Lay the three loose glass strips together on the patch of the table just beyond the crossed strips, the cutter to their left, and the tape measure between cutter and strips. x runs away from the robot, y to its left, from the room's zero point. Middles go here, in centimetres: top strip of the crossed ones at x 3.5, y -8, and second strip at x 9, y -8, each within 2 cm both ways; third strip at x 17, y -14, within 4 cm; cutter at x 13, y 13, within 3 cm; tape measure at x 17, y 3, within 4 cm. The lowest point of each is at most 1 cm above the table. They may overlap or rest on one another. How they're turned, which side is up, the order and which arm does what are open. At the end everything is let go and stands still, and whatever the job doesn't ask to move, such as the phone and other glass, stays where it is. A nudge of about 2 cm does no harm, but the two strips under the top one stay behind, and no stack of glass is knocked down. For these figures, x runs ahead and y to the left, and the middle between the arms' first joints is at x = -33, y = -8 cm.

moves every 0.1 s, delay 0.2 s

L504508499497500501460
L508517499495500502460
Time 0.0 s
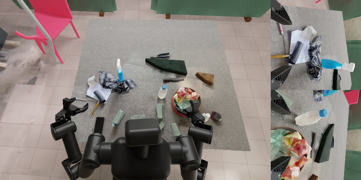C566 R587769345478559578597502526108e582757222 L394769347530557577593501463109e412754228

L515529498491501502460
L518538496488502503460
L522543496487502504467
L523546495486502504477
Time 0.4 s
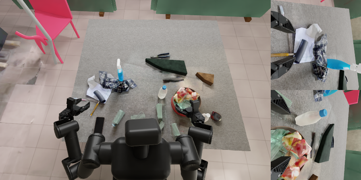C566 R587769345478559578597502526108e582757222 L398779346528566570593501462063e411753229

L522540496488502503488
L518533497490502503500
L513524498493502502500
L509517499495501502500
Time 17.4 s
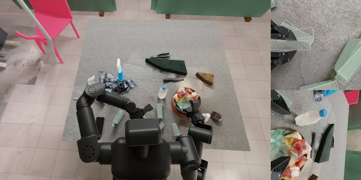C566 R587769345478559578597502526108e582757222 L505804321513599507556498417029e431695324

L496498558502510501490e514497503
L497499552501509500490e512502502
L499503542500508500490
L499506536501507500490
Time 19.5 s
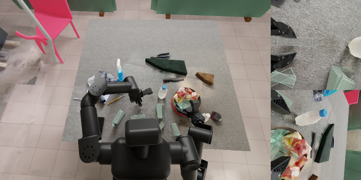C566 R587769345478559578597502526108e582757222 L503803348512599507543501410046e434696325

L498496447498480499500e469522487
L500498453498483498500
L500498467499488499500
L499500474499492499500
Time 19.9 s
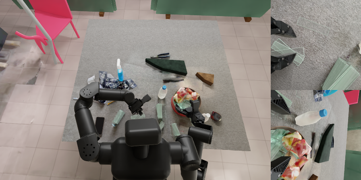C566 R587769345478559578597502526108e582757222 L502801328510599511568501427047e424702322

L500500488500496500500
L500501494
hold
hold
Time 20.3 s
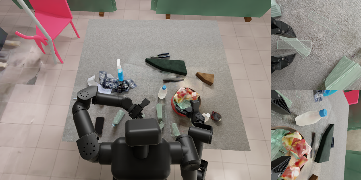C566 R587769345478559578597502526108e582757222 L502800322510599511573500432047e420705320

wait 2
L499508500
L498515501
L498518500
L499516500
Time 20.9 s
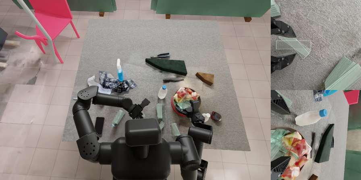C566 R587769345478559578597502526108e582757222 L502803322510599511573500432047e421706320

L500512499
L500508499
L500504499
hold
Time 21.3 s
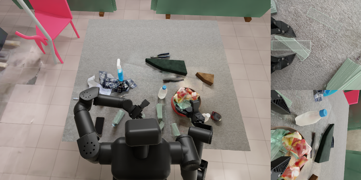C566 R587769345478559578597502526108e582757222 L501808322510599511573500432047e422709319

hold
hold
L500501500500500500471
L500500500500500500471
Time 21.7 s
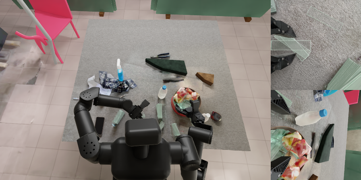C566 R587769345478559578597502526108e582757222 L501808322510599511573500432047e422709319

L500500500500500500478
L500500500500500500490
L500500500500500500490
L500500500500500500490
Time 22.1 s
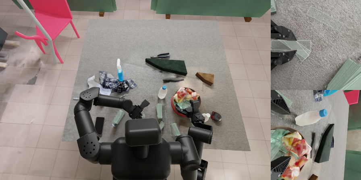C566 R587769345478559578597502526108e582757222 L501809322510599511573500432029e422709320

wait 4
L500493505
L500486510
L501486527501504499490
L502490540501507499490
L500496544501507501490
L501500540501506501490
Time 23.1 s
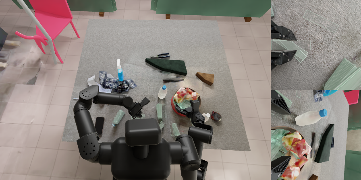C566 R587769345478559578597502526108e582757222 L502805330511599509569499428029e424705321

L500507529501504500490
L500512520501502500490
L500513508
L499511501
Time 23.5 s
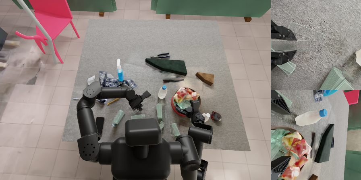C566 R587769345478559578597502526108e582757222 L503808342512599510564500423029e429703323

L499507499500500500514
L500503500500500500514
L500501500500500500511
L500501500500500500505
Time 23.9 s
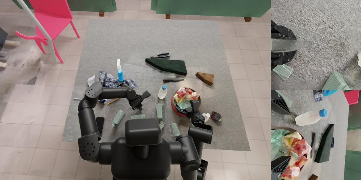C566 R587769345478559578597502526108e582757222 L503811343511599509564500423038e430705323

hold
hold
hold
hold
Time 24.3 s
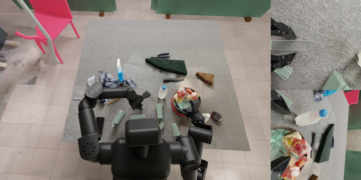C566 R587769345478559578597502526108e584756223 L503811343511599509564500423042e429704323

R511500501498498499500 L496490501
R522501502495497498500 L494480501
R541502504492495496500 L478471504501498499500
R550502505490493495500 L464468506502496498500
R564502506488493493500 L449469508503494498500
R568503506487492493500 L444471506504494497500
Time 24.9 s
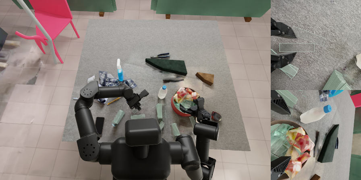C566 R599771345474568569594502534108e598750228 L494802343512599510566499425042e420699320

R571502508487491492500 L440474506504493497500
R570504506486491492500 L440475505504492497500
R569505505486491491500 L439479503504492497500
R568507504487491490500 L437483501504493497500
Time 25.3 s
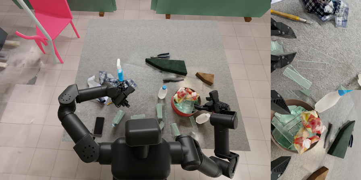C566 R627772346472582550589502546108e619732237 L470792346515598516573500432042e398694307

R565512497488491490500 L436490498504493497500
R561517490488492491500 L436494496504492497500
R548525477488492491500 L438499492504492498500
R537531468489492491500 L440501492504492498500
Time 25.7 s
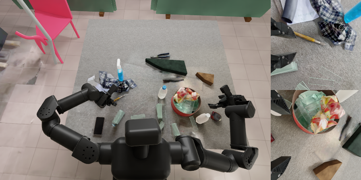C566 R652776345477592531582500558108e630717245 L443788347518596522580499440042e382692287

R523540459489492491500 L450502492503494498500
R516544454489492490500 L457502493502495498500
R508541463490492492500 L471501494502496499500
R505537472492493493500 L479500497502497500500
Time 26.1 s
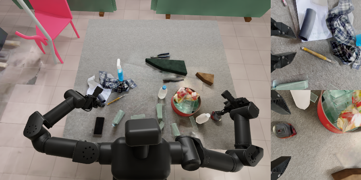C566 R664790330488598514574499567108e631713245 L422789345518594528585500447042e374693269

R503529485495495495500 L491500498
R500523492496497497500 L497500499
R500511498498498498500
R499502501
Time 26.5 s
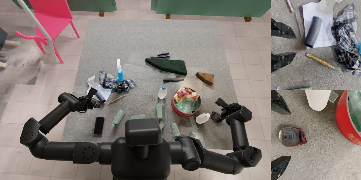C566 R665803322495600505569500572108e631714243 L416789344517594530586500449042e373693263

hold
hold
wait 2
R503504500500501500485
R507509498500502500485
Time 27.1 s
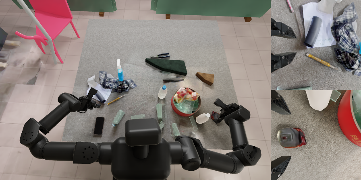C566 R665803322495600504569500573108e631714244 L416789344518594530586500449042e373693263

R505512498500503500487
R502512499500502500494
R499509499
R500507499
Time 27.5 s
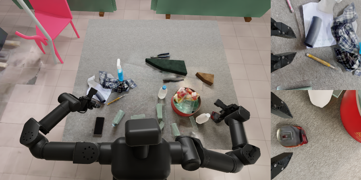C566 R667807322496600505570499571093e631715245 L416789344518594530586500449042e373693263

R500505500500501501460
R499503500500501501460
R499501500500500500460
R499501499500500500474
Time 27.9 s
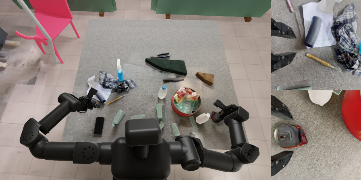C566 R667809322496600504571500571067e630715246 L416789344518594530586500449042e373693263

R500501499500500500479
R500501499500500501479
R500501499500500501479
hold
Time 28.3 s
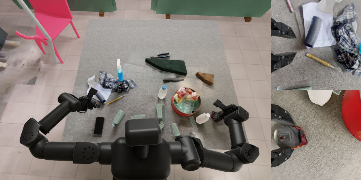C566 R667809322495600505571500571063e630715246 L416789344518594530586500449042e373693263

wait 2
R500491500
R500482501
R500466507
R499454512501498500490
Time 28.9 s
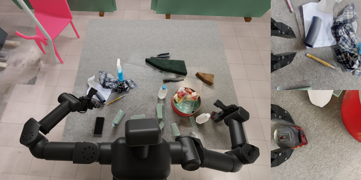C566 R666807321494600504571501571063e631714245 L416789344518594530586500449042e373693263

R493444519502497500490
R489439523502497500490
R483438528503496500490
R479439530503496500490
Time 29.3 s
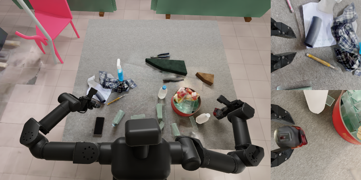C566 R663787327493600504568502573063e632709245 L416789344518594530586500449042e373693263

R470447527502496500490
R464453525502497501490
R453467518502496501490
R446476513503496500490
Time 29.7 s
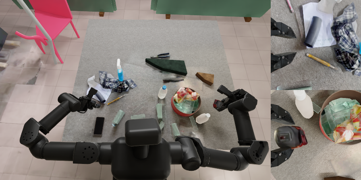C566 R652766336491599505565502576063e634703249 L416789344518594530586500449042e373693263

R437487506502496501490
R434494503501496501490e501486509
R433498501501495501490e501482514
R434500499501495500490
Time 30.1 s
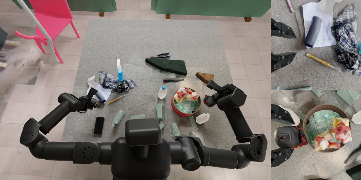C566 R627761341489599508562501578063e634699253 L416789344518594530586500449042e373693263

R441500498501496500490
R449497499501496500490
R450497501502496500490
R448497501502496499490
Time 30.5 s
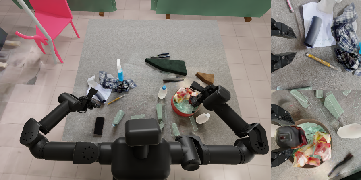C566 R602763340486599508558502581063e633688262 L416789344518594530586500449042e373693263

R442498501501496500490
R436500501501495501490
R435503501501495501490
R434504501501495501490
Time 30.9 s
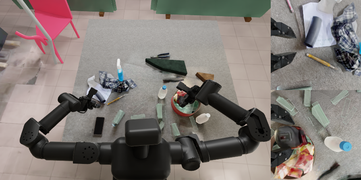C566 R578763341485598509555500583063e628672276 L416789344518594530586500449042e373693263

R434507505501496501490
R434509507501495501490
R435514511500495501490
R436517514500496501490
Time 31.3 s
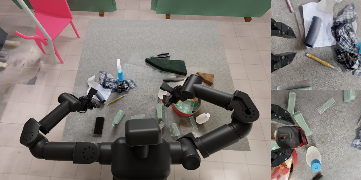C566 R551765344483598510551500586063e614664294 L416789344518594530586500449042e373693263

R437520518501496501490
R438522519501496502490
R438524520501496502490
R439524520500496502490
